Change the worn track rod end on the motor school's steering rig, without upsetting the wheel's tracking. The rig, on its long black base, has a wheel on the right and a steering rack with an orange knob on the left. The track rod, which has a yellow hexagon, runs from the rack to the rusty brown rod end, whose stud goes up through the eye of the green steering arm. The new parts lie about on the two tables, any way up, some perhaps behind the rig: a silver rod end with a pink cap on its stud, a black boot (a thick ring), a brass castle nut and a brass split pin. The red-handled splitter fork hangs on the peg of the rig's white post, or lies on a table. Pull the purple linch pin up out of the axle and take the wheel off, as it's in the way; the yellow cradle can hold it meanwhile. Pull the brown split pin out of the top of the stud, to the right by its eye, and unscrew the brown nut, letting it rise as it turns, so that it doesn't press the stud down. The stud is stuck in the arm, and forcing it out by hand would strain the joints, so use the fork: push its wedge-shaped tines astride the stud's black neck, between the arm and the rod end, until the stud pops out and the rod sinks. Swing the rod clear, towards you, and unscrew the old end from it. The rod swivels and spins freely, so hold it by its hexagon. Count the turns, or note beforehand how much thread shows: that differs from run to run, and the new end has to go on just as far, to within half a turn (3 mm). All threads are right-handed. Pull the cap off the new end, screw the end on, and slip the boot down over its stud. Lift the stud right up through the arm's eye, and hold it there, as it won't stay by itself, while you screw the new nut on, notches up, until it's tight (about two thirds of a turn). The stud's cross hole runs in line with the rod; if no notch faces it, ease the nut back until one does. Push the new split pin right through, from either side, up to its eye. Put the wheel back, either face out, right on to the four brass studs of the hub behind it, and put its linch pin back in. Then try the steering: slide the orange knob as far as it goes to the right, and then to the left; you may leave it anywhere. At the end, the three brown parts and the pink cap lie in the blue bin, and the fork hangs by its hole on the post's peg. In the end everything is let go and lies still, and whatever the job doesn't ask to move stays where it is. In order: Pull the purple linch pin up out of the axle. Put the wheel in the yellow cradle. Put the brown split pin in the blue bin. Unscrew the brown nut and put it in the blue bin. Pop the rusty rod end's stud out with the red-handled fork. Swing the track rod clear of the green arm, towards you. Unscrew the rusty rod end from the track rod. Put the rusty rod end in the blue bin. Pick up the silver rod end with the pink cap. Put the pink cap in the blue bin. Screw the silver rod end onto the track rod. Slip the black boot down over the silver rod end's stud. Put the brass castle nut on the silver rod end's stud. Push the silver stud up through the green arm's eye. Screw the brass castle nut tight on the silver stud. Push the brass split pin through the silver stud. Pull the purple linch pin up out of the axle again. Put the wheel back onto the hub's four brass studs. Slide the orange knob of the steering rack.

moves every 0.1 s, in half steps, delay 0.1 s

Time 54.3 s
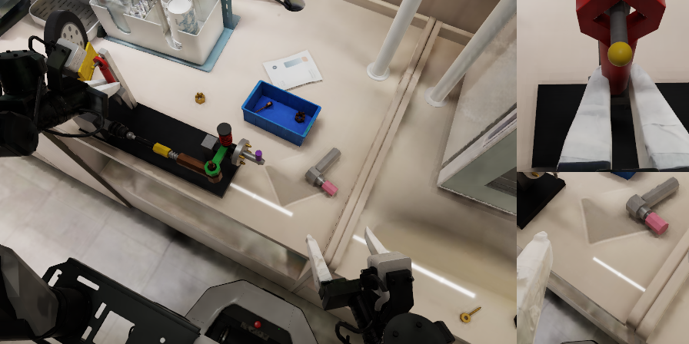C568 R527633281477536590596522515079 L427644359537555575590499456015

R408538562484506562500 L474492453
R410538561483506560500 L474492453
R408536562483506560500 L482494469
R408536562481506559500 L490494485
R410536561479506560500 L504454489501506506490
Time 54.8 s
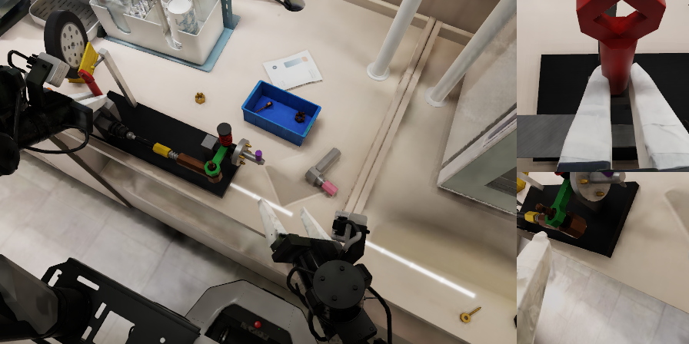C568 R506642296464533587570572501079 L423643350537555575590499456015

R410536561476504559500 L511412486503512514490
R423532552480502548500 L522404477513528529490
R435526544484502539500 L533430463515540542490
R463514525491502522500 L538468451509544545490
R485506510498500505500 L539482453510544546490
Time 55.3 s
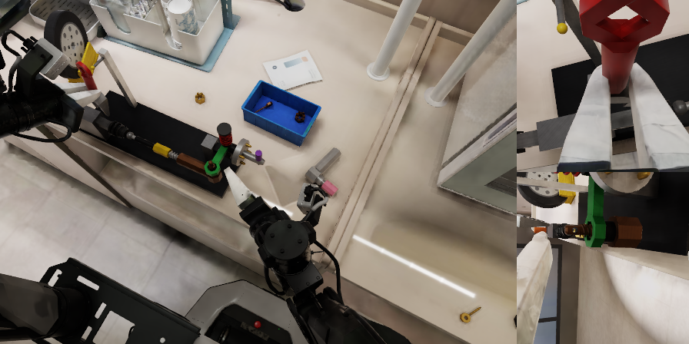C568 R490648308455530584537592487079 L428630342539563567572524435015

L537488454514546545490
L539492453513548543490
L536498452513548543490
L539500453513548543490
L536504452514548540490
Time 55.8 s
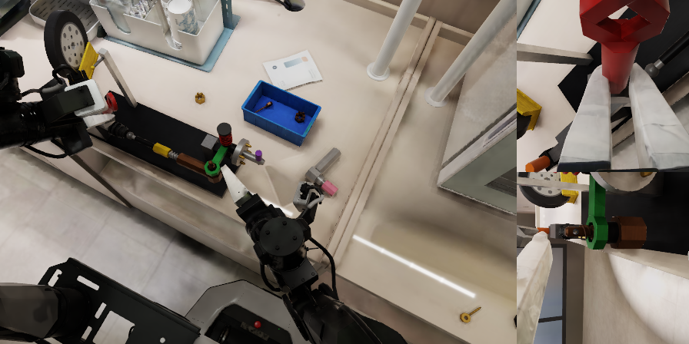C568 R490649308455530584537592486079 L437630331538572558525552418015

L536504452515550539490
L536506452515552539490
L536508452513552538490
L536508452513552538490
L535504455514552540490
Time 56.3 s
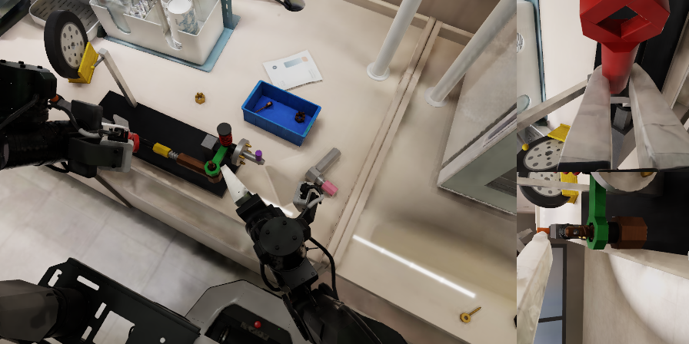C568 R490649308455530584537592486079 L445632320536579550468560427015

L537502454515552539490
L538502456516552537490
L537506454516554537490
L535508455516554537490
L535510455515554535490
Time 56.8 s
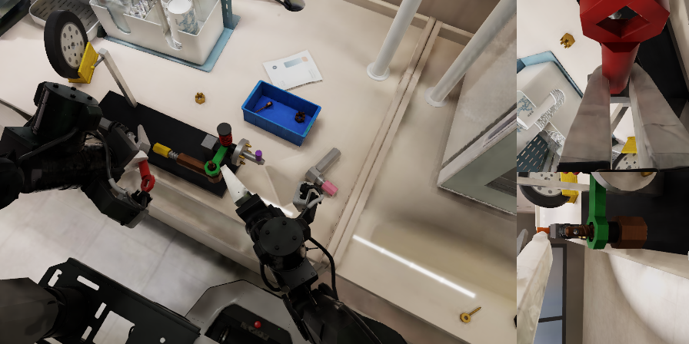C568 R490649308455530584537592486079 L453633309530584545422549461015

L535510455515556535490
L535514455515556535490
L534518456515554535490
L534524456515556535490
L533530454515556535490
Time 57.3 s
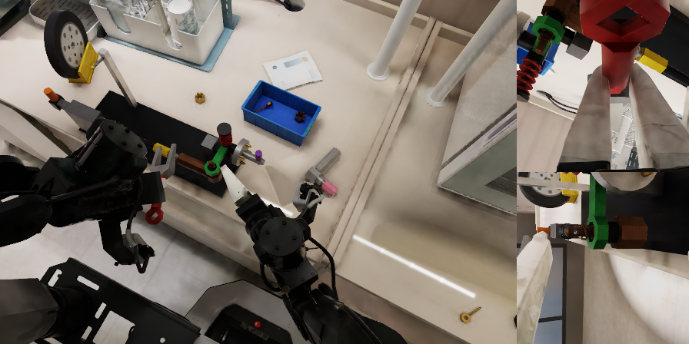C568 R490649308455530584537592486079 L462636299526586545403524510015

L531548455515554535490
L529564456515554533490
L518580469507536523490
L506584481505518513490
L496554493502506508490
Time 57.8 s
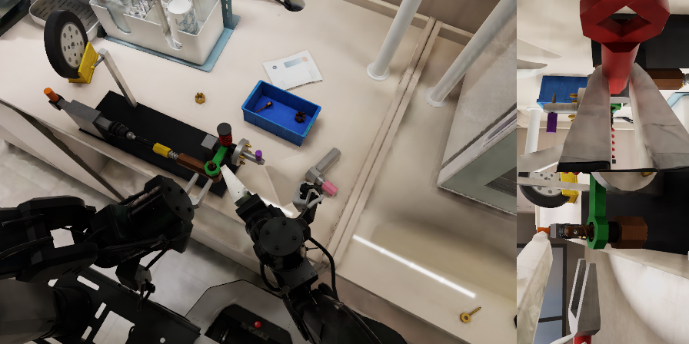C568 R490649308455530584537592486079 L468650292524586546410502544015

L493524495
hold
hold
hold
hold
hold
